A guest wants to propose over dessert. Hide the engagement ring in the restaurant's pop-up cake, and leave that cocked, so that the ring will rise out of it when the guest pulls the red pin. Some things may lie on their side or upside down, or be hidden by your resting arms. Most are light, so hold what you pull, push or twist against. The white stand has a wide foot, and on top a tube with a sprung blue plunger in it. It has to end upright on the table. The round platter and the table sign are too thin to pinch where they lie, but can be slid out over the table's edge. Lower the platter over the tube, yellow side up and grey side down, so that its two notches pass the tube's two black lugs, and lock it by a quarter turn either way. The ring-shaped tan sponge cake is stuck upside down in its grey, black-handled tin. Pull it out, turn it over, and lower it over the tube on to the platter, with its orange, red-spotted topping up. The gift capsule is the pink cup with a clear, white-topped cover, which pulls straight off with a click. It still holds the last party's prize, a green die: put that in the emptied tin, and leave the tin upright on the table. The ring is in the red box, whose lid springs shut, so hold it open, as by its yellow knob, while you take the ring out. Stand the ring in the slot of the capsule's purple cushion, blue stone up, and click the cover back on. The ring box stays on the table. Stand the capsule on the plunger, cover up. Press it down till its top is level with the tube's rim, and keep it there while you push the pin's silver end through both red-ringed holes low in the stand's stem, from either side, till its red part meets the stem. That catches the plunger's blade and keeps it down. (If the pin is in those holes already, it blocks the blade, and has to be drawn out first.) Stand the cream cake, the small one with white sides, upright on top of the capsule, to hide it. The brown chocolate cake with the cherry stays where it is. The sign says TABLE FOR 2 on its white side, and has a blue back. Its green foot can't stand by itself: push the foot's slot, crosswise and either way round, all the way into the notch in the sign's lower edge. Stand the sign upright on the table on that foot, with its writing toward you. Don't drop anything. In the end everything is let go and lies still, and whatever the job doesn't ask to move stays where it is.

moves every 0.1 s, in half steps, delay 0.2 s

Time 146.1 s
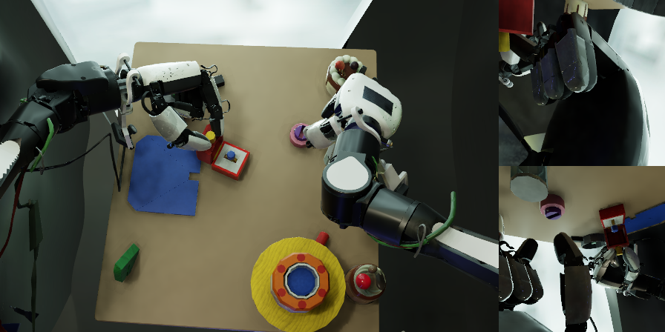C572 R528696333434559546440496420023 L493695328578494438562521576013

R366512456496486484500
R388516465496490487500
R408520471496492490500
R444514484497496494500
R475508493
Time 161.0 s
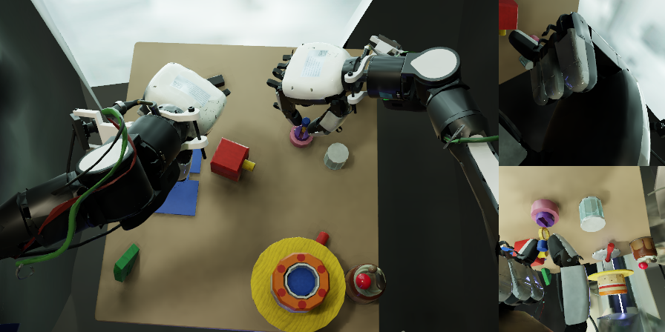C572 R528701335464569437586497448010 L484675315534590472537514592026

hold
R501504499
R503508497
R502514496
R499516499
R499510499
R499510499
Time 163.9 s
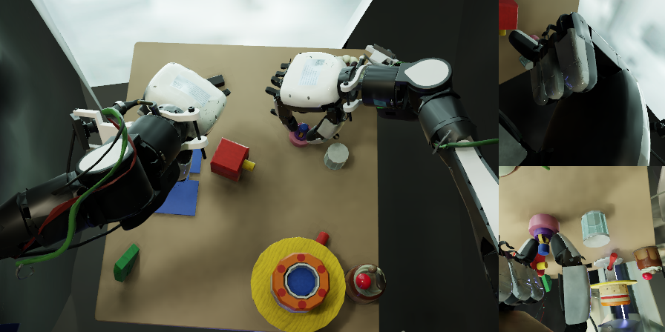C572 R528708335464569437585497448019 L484675315534590472537514592026

R499494501500500500506
R499494501500500500505
R500496500501500501505
R500498500501500501505
R500500500500500500505
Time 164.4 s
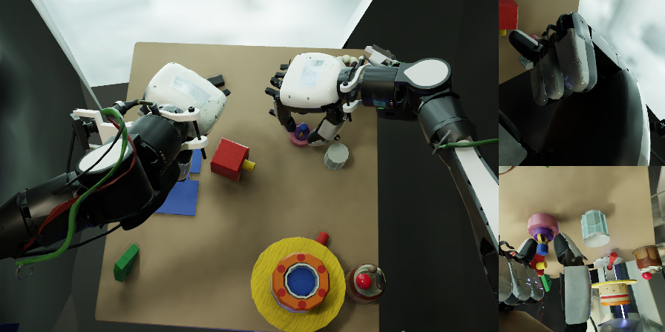C572 R527707335464569437586498449022 L484675315534590472537514592026

R501500501500500500505
R500478503500500500505
R501456504500500500505
R507442502503498500505
R513440496504496502500
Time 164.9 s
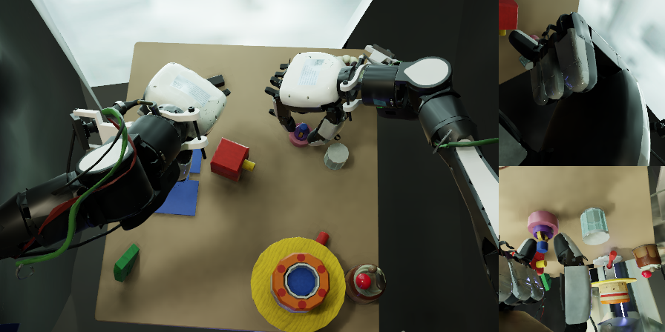C572 R528705335465568436586496449023 L484675315534590472537514592026

R542466475506486500500
R565488456508478500500
R577516450503478500500
R579534456499480501500
R550528475497490500500
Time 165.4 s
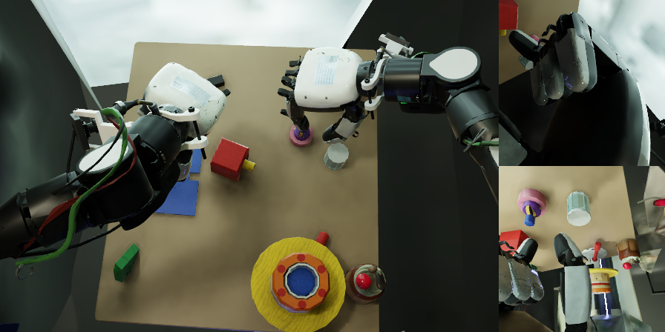C572 R535697329472572436592501461023 L484675315534590472537514592026

R523512492
R503502500
hold
hold
hold
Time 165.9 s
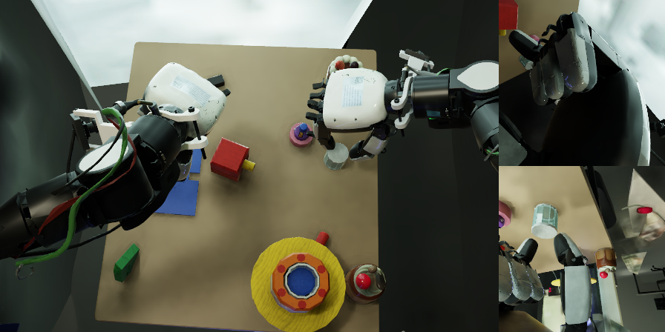C572 R543701326475571434594499465023 L484675315534590472537514592026

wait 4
R499500499500498500530
R500500500500500500530
R500500500500500500524
R500500500500500500514
R501500499500500500510
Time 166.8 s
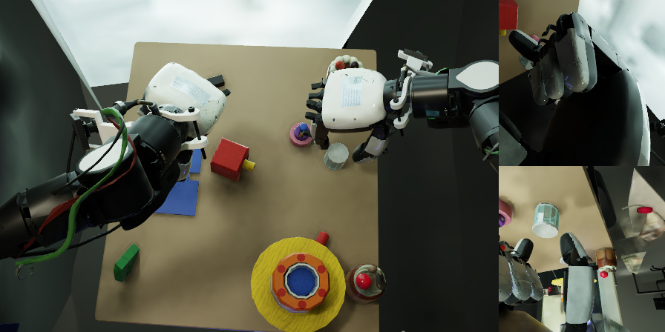C572 R542701326475571434594500465044 L484675315534590472537514592026

R500500500500500500507
R500500500500500500506
R500500500500500500505
R500500500500500500505
R501514499500500500505
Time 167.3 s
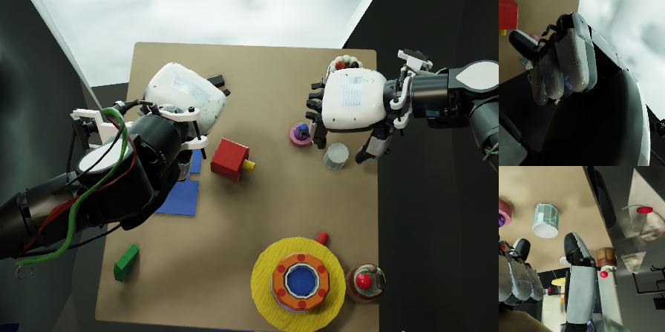C572 R542701326475571434594500465049 L484675315534590472537514592026

R499530499
R500542497
R500548494
R499530496
R499514496
R499504499
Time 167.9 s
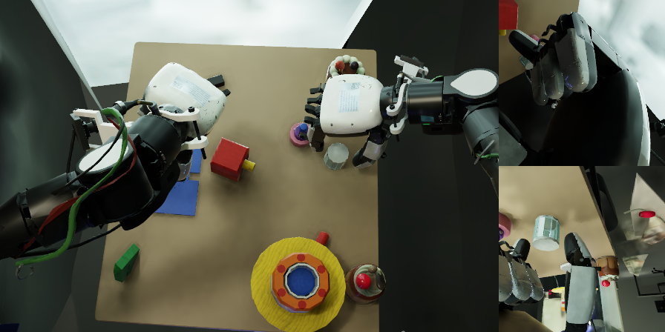C572 R542708326475571434594500465049 L484675315534590472537514592027

hold
hold
hold
hold
R500502500500500500460
R500502500500500500460
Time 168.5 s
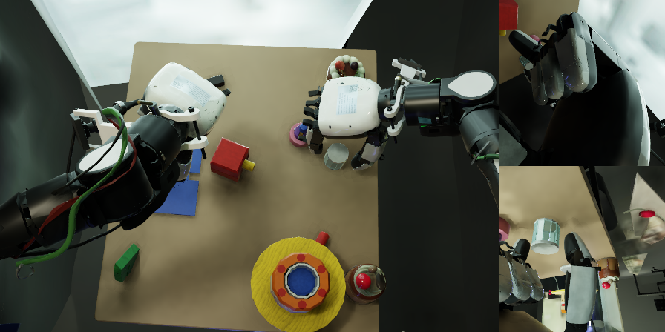C572 R542708326475571434594500465050 L484675315534590472537514592027

R501500499500500500460
R501500499500500500471
R501500499500500500471
R499500499500500500471
hold
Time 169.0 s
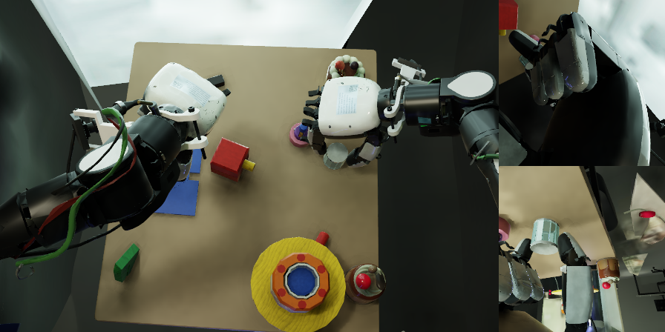C572 R542708326475571434594500465033 L484675315534590472537514592027

hold
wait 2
R503490500
R501480501
R498462504
R496448507504502502490
